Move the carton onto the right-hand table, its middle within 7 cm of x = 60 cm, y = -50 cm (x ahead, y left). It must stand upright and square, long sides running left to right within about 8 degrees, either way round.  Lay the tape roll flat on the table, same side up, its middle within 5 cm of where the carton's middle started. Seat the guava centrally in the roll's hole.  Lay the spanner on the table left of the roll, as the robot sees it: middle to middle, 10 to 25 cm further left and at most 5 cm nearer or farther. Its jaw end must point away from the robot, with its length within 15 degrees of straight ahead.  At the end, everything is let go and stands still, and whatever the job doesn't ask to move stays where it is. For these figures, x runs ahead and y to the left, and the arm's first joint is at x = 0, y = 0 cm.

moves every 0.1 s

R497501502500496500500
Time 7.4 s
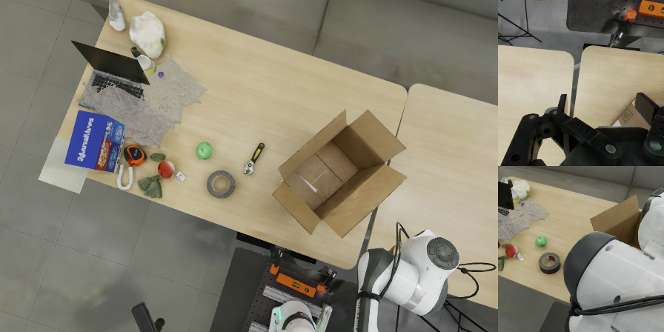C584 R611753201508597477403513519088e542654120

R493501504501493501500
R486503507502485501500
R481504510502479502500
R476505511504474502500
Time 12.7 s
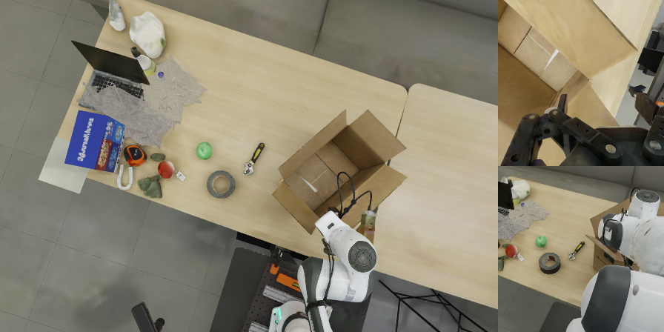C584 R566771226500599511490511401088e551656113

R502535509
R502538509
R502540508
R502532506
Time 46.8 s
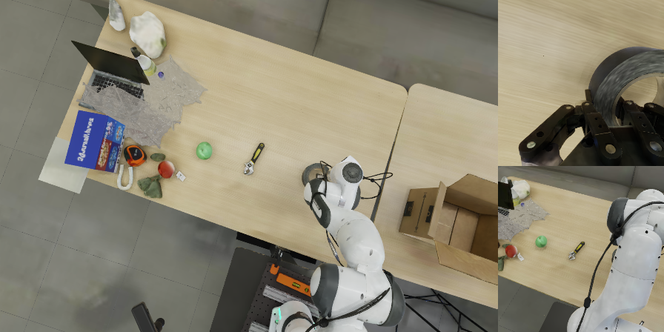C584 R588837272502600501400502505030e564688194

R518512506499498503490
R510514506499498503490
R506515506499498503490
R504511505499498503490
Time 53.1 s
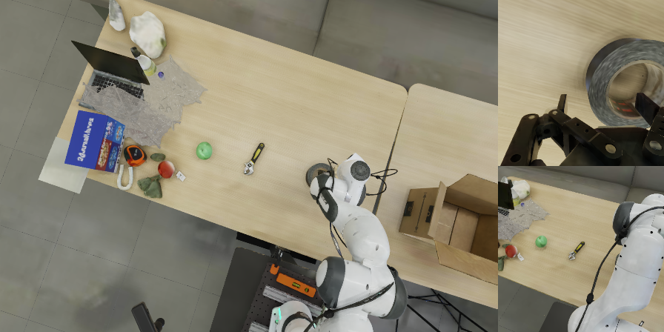C584 R592838276500600502400500503089e568692195

R468450497498502501500
R458462497498503501500
R466479495498504500500
R464489497498504500500
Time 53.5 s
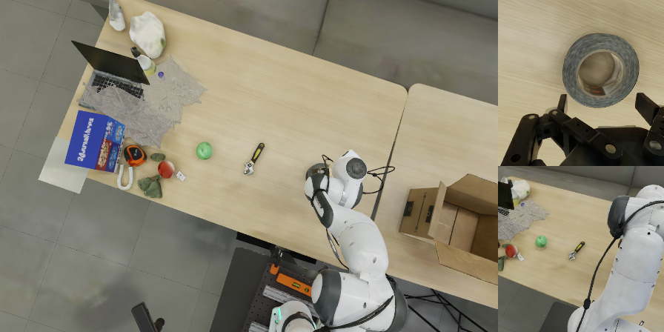C584 R582827277499600503400499503089e563684191

R462495499498504500500
R458498502498504500500
R465498503499504500500
R463497505499504500500
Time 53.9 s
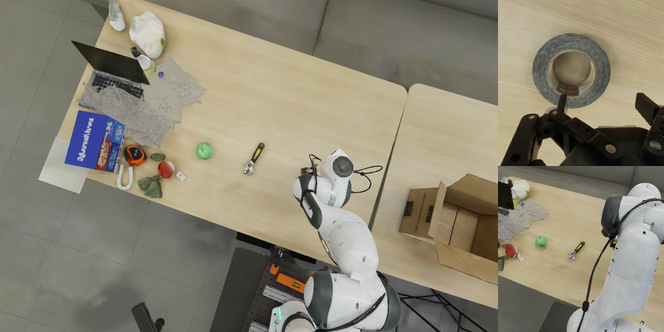C584 R571827278498600503400497504089e558683191

R462496506500505499500
R458496507500505499500
R465496506500504499500
R463496507501504499500
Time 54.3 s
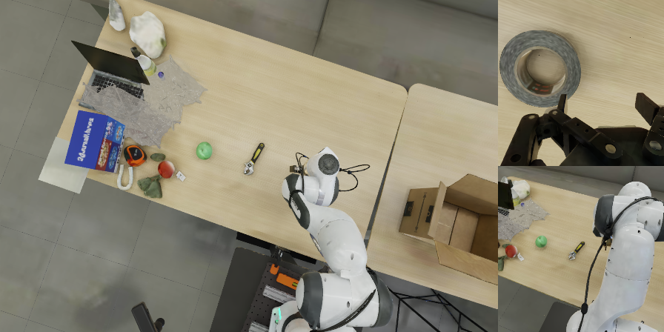C584 R559827280497600503400497505089e554683192

R463496508501505499500
R459497510501505499500
R466497509501504499500
R464497511501504499500
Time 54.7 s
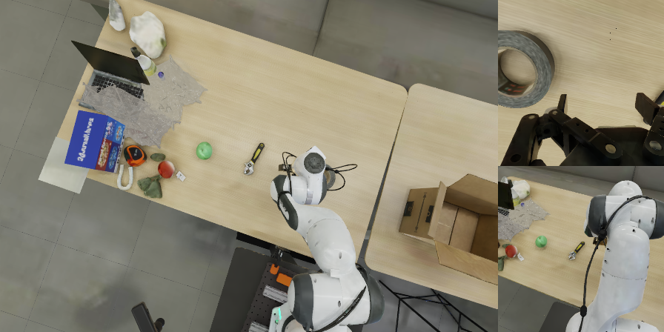C584 R547827281497600503400497506089e549683193

R463497513502504500500
R458497516502505500500
R466498515502504499500
R464499516501504499500
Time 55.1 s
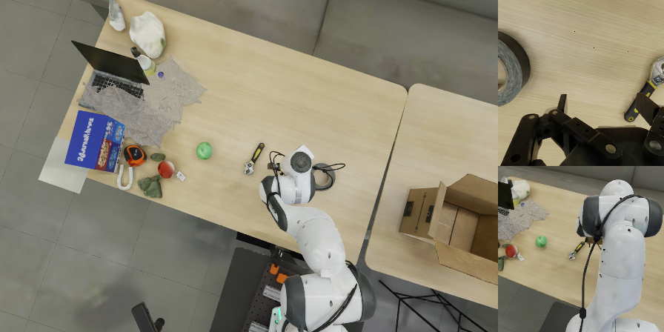C584 R536826282496600504400496507089e545683193

R462501517501505499500
R458502518501505499500
R466504516501504499500
R464505516501504499500
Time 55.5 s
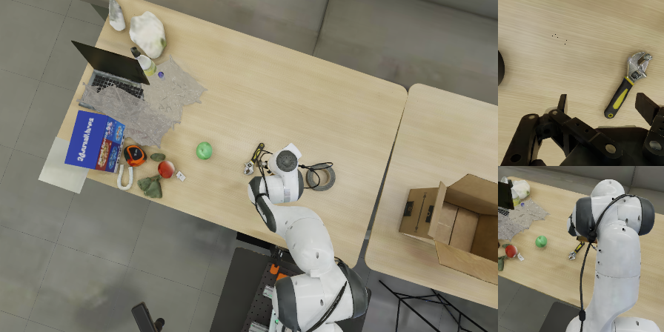C584 R524825285495600505401495509089e540684193

R462505517500504499500
R458505519500505499500
R465505517500504499500
R463506516500504499500
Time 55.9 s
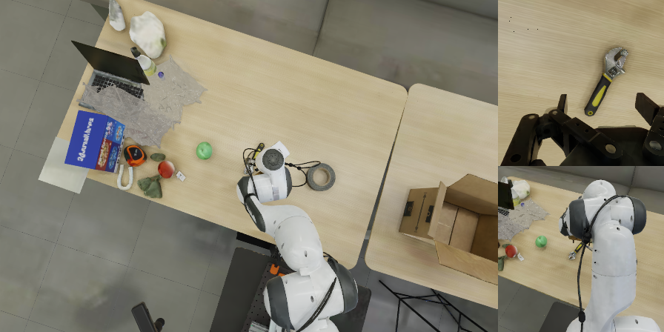C584 R512824288494600507401494510089e535686194

R462506515499504499500
R458506516499504498500
R466505515499504498500
R464505515499504498500
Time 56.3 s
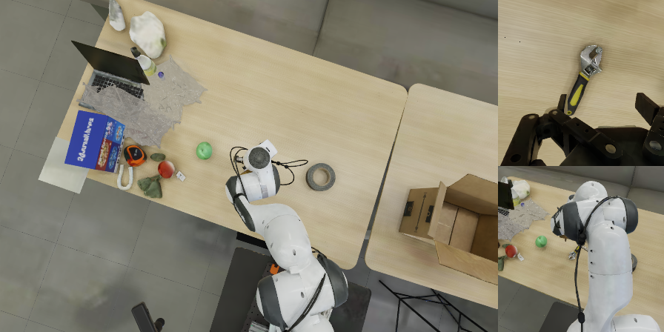C584 R500824290493599508401492511089e531688195

R463506516499504498500
R459506517499504498500
R467506515499504497500
R465506515499504497500
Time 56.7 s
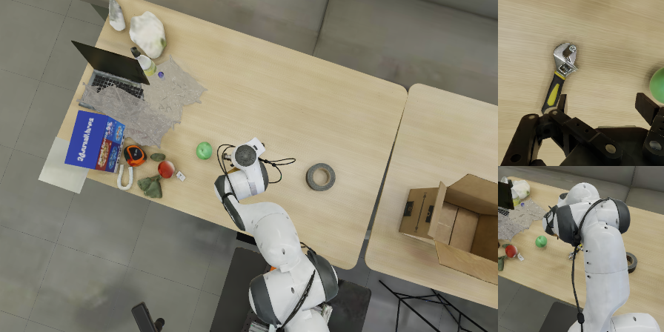C584 R488824292492599509401491513089e526692196

R463506515499504497500
R459506517499504497500
R468507515500504497500
R466507516500504496500
